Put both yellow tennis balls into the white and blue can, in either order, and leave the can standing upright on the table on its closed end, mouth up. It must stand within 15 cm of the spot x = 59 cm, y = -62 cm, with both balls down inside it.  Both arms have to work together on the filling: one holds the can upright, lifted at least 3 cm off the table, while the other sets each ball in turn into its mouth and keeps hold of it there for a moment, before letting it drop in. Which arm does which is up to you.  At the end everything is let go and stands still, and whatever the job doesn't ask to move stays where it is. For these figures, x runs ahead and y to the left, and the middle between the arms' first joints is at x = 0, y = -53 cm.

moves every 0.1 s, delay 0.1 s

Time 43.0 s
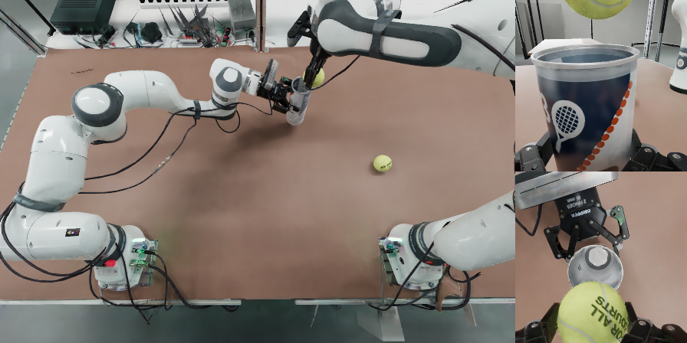C569 R544656392500600499548501588067e618571298 L542691393594525478477501403074e390638342

R502499499
R501499499
R501499499
R501499499
R502499499
R501499499
R501500499
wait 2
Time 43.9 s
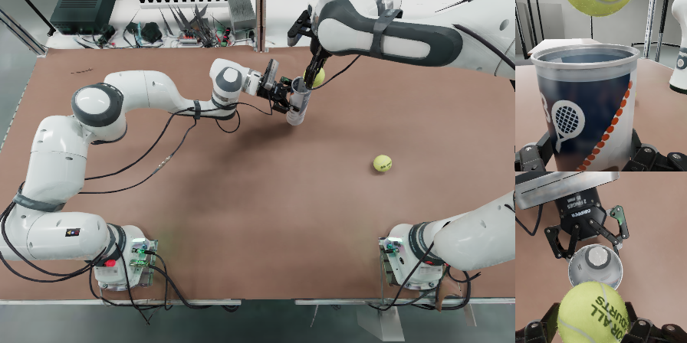C569 R545656392500600499548501588067e618571297 L542691393594525478477501403074e390638342

R501501499
R501501499
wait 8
R494502503
R490503506
R484508510
R479514515
R478521517
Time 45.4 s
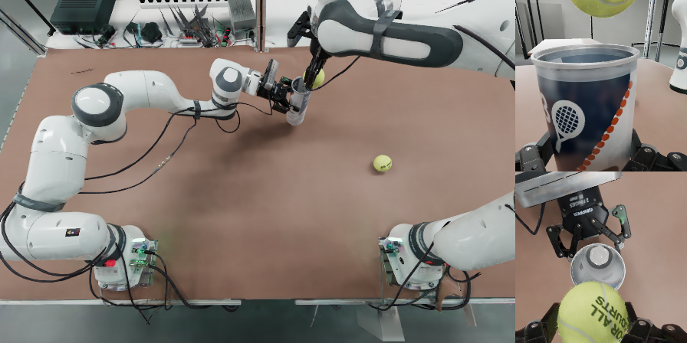C569 R544656391500600499548501588067e618571298 L542691393594525478477501403074e390638342

R478527519
R481528517
R484526515
R487519512
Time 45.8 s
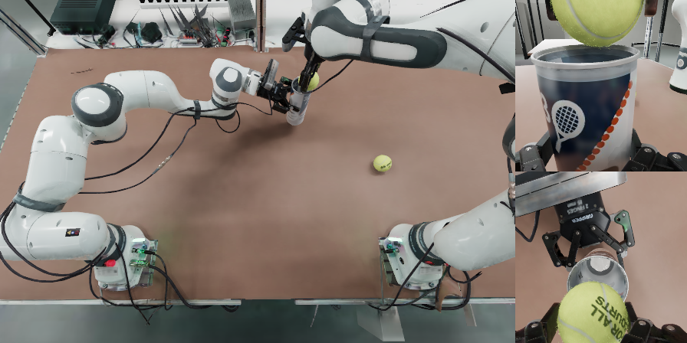C569 R541663393500600498547502588067e616573302 L542691393594526478477501403074e390638342

R489513510
R490510509 L501498500
R491508508 L501498500
R491508508 L501498500
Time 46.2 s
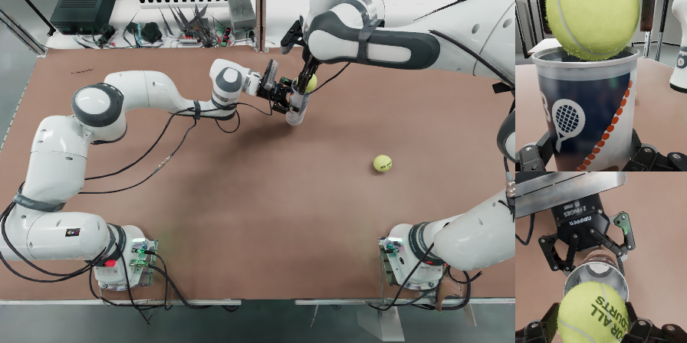C569 R540665394499600498547502588067e616574303 L542691393594526478477501403074e390638342

R491508508 L501498500
R491508508 L501498500
R492507507
R494505506
R497501505
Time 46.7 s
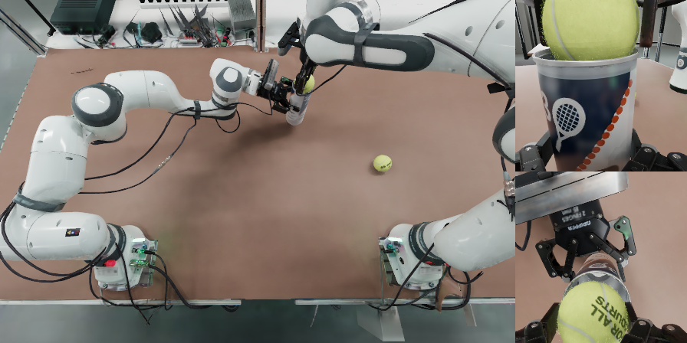C569 R538667395500600499548501588067e615575304 L542690393594525478477501403074e390638342

R500498504
R501498502
R502498500500500500519
R502498499500500500519
